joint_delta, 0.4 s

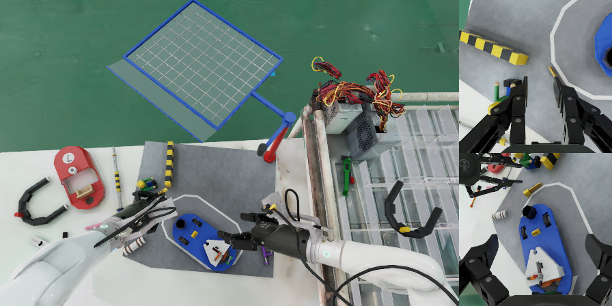R joints 87 -63 -69 26 -50 -63 37, 526 -2 141, 24 77 -58, 53 -61 -59, 98. L joints -97 62 89 -59 104 39 -48, 594 204 74, 45 -19 -87, -86 -36 -36, 31. Camera 447 23 918, 34 -3 -94, 3 -100 4

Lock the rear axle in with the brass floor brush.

R500500500500500500500501 L524485459531433500439495
